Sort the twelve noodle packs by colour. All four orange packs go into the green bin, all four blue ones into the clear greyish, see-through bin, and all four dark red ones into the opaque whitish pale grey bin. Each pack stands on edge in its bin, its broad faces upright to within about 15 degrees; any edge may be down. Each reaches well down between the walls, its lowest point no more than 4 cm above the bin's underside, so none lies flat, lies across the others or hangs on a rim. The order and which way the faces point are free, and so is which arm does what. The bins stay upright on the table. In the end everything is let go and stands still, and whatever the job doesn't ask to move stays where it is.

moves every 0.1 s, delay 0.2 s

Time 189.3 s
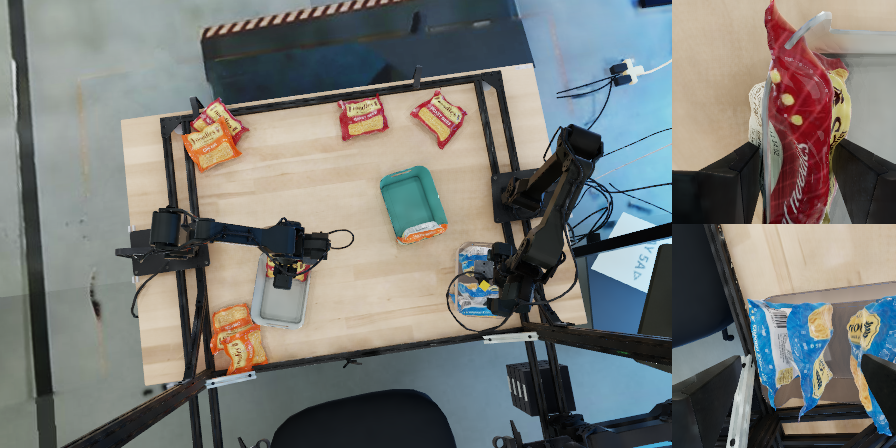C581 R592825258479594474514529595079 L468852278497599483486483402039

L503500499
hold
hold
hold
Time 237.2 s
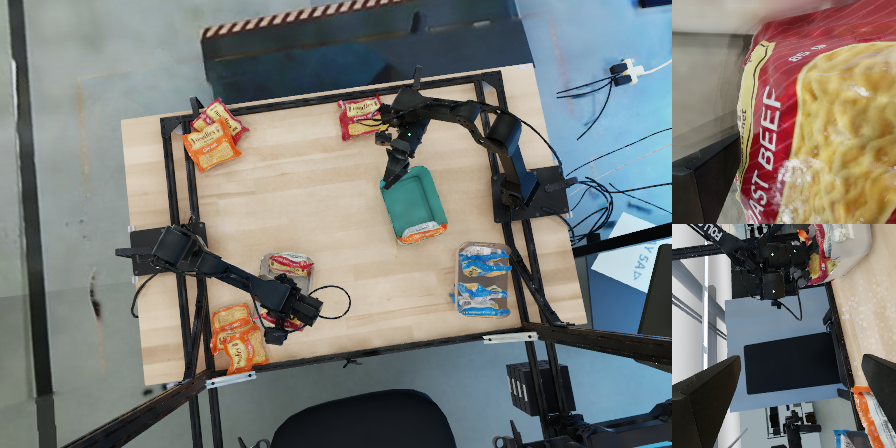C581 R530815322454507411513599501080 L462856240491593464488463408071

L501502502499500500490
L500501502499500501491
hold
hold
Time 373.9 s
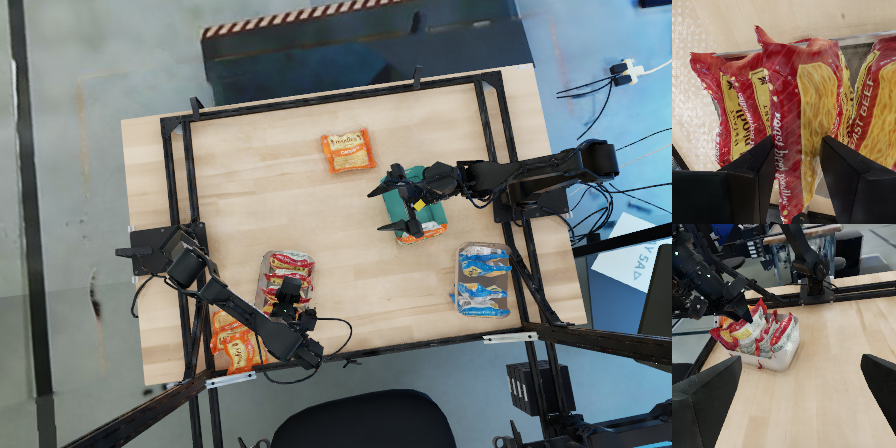C581 R521801302411537472477517596079 L468836256499589546472544415026

L501507500
L500509499
L500507499
L500503500
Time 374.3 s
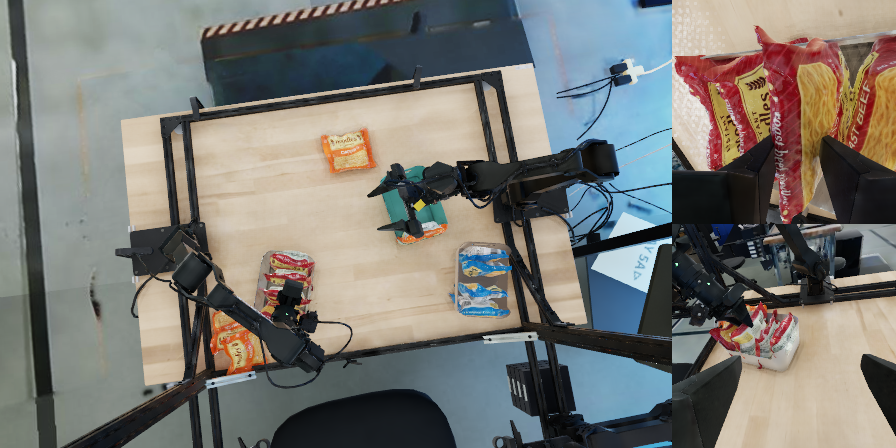C581 R521801302411537472477517596079 L468840256497587549471546416026

L499500500501500500518
L499500499501500500518
L500499499501500500516
L500499499
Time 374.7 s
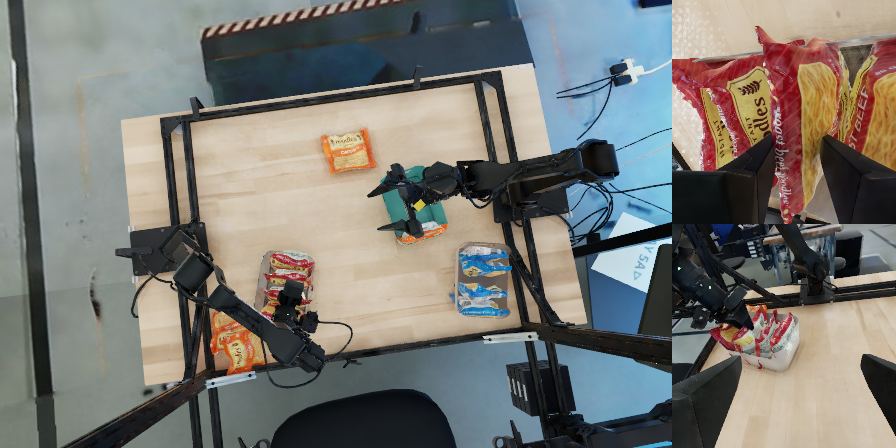C581 R521801302411537472477517596079 L468841255497587549471547416034

L500494497
L500489494
L500500500
L500500500
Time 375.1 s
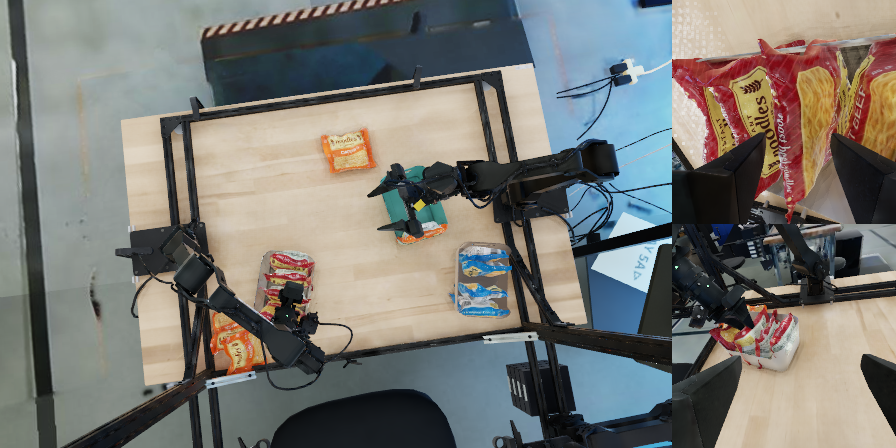C581 R521801302411537472477517596079 L469839254497587550471547417043

hold
L500497498
hold
L499495497
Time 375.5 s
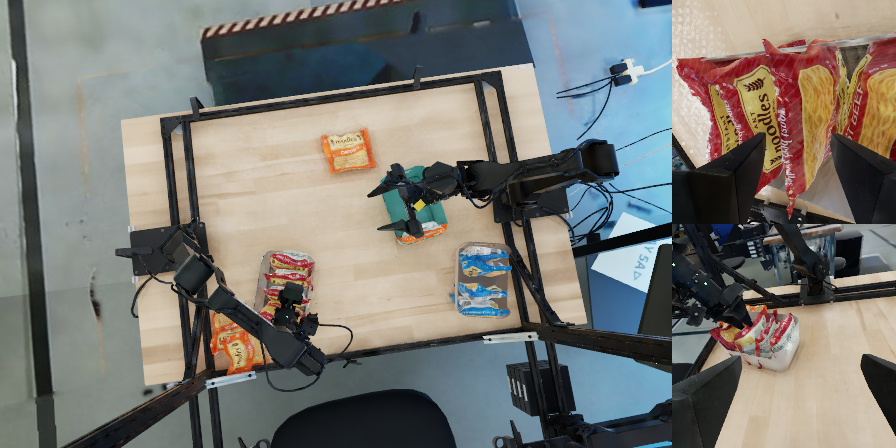C581 R521801302411537472477517596079 L469838254497586550471547417043

L499489494
L499487493
L499487494499501499506
L500486495498502498506
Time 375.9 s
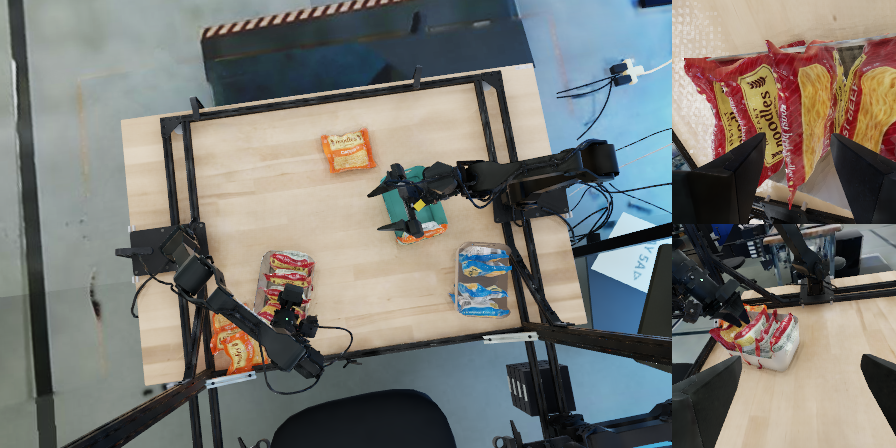C581 R521801302411537472477517596079 L469836253498587550471547417043

L500485496499502497500
L500486497498502496500
L501484499498503494500
L501484499497504493500
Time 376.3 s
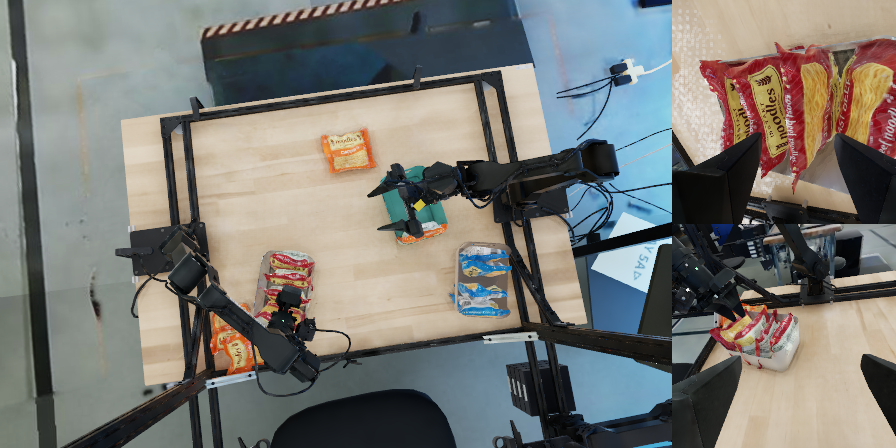C581 R521801302411537472477517596079 L469831251503588547470546416048

L501485499496504493500
L500491499497503496500
L500489500498503495532
L500487499497503494532
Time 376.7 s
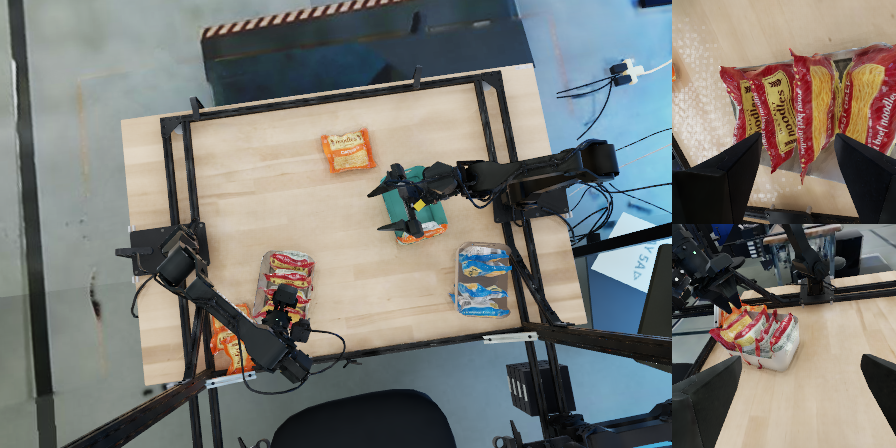C581 R521801302411537472477517596079 L469825251512589543470545416048

L501485499496504493521
L500485499496504493500
L500490499498503495500
L500496499
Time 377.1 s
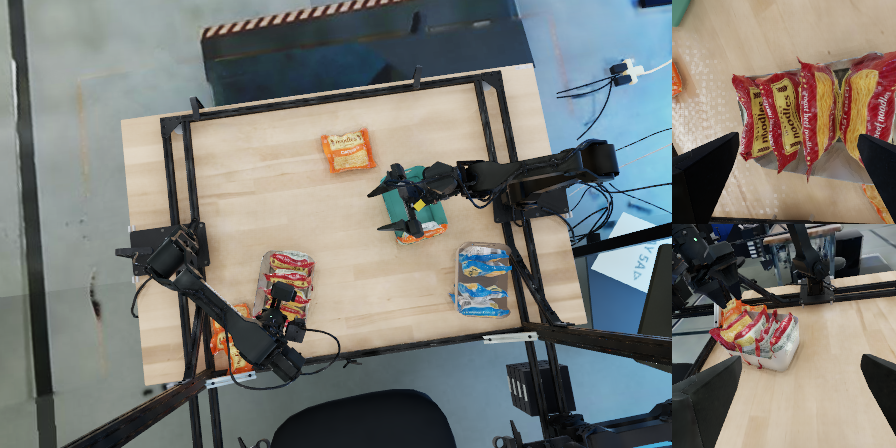C581 R521801302411537472477517596079 L469820251521590538470543415079

hold
hold
hold
L500502505497499501488
L500505511495498503488
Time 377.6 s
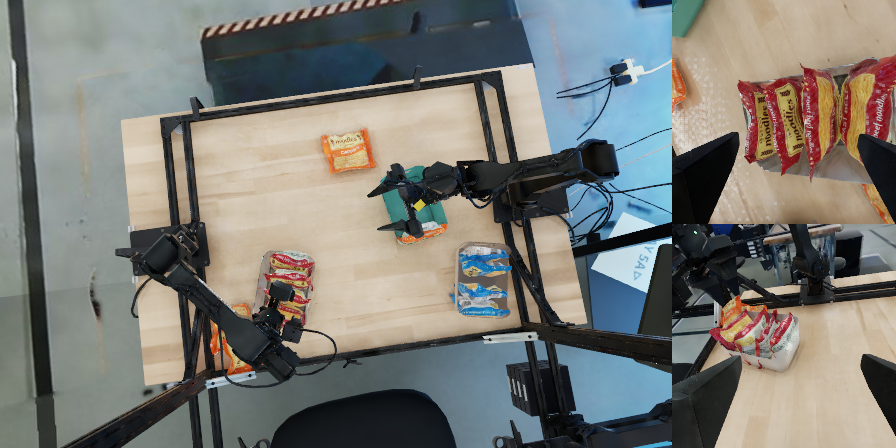C581 R521801302411537472477517596079 L469818251525590537469543415079

L501506514494497504492
L500505513495497504500
L500505513494497504500
L500504511495497503500
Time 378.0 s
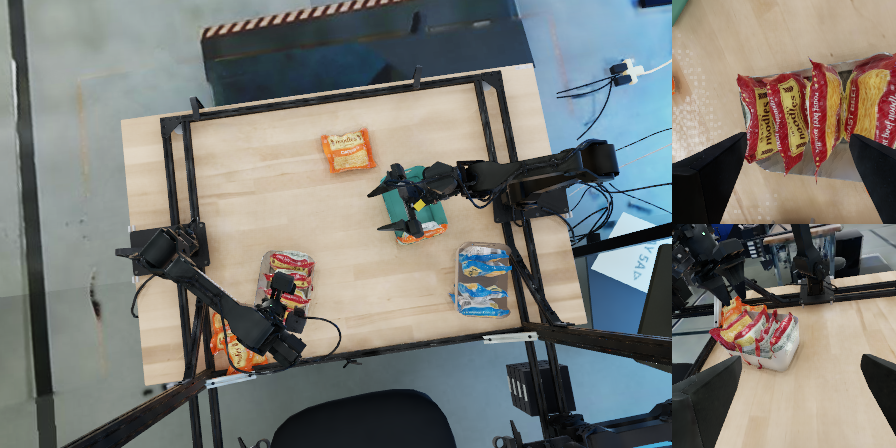C581 R521801302411537472477517596079 L469820255520593532471537412068

L501505511495497503486
L500505512495498503486
L500505514494497504491
L500505514494497504500
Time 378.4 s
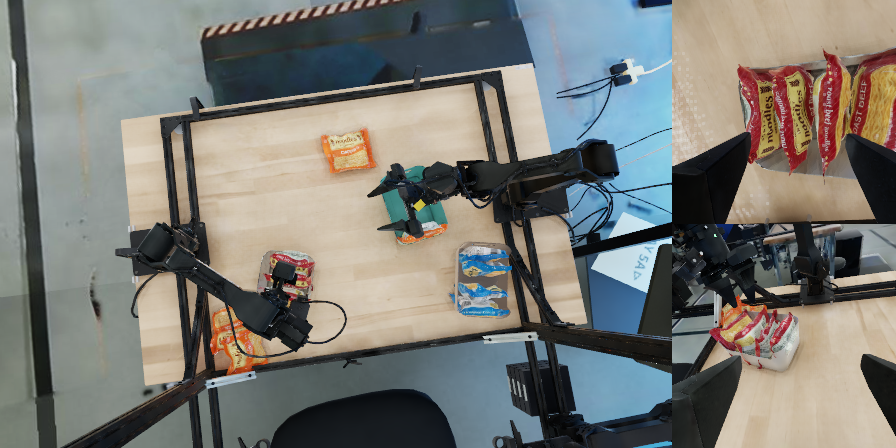C581 R521801302411537472477517596079 L469822260515596525474529408059

L500505513494497504500
L500505510495498503500
L500505510496498503486
L500504510495498503486
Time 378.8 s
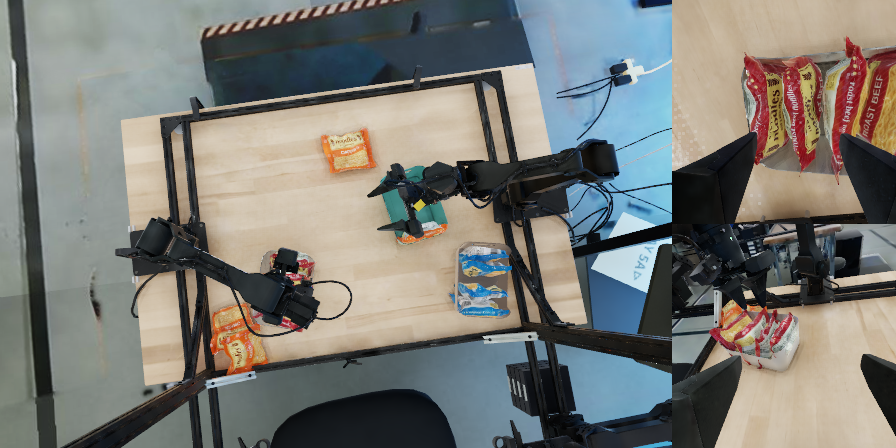C581 R521801302411537472477517596079 L469824266508598518476519405055

L500504512495497503491
L501504510496498503500
L500503508496498503500
L500503508496499503500
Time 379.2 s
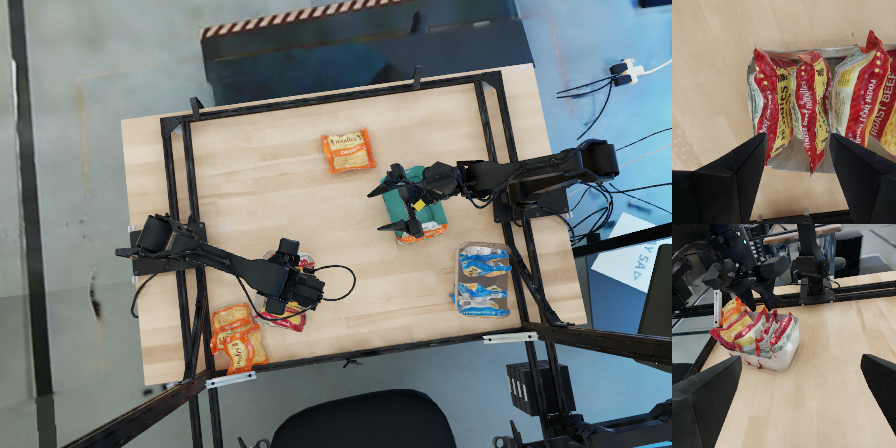C581 R521801302411537472477517596079 L470825270504599512479512403041

L500503507497498502500
L500503507498499502500
L500502504
L500503504498499501491
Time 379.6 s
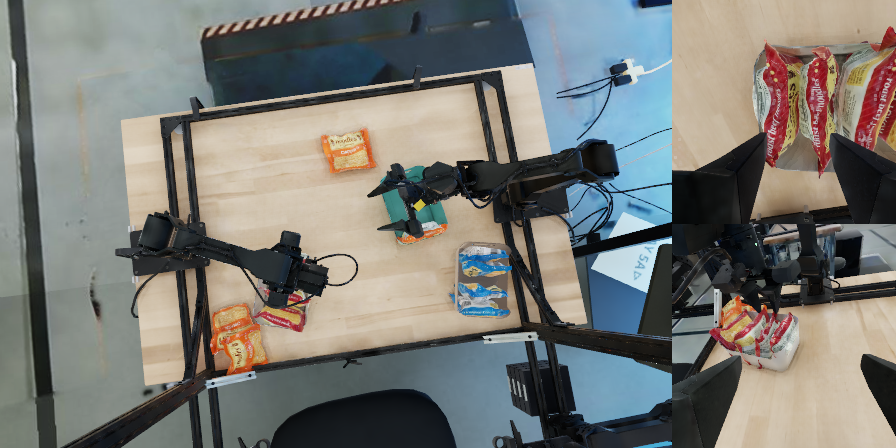C581 R521801302411537472477517596079 L470826273501600507481507402041

L499504503498499501491
L500504503498499501494
L500504502
L500503503499499501500
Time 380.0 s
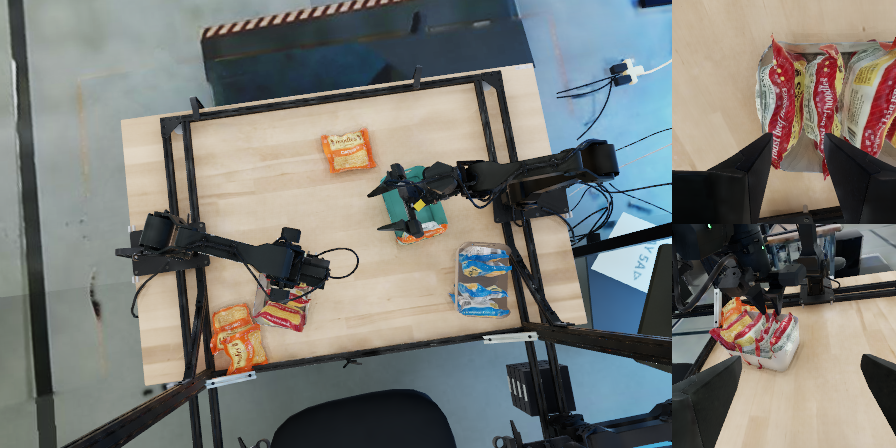C581 R521801302411537472477517596079 L470828275499600504482504402033

L500504503
L500504503498499501500
L499504503
L499504502498500502500
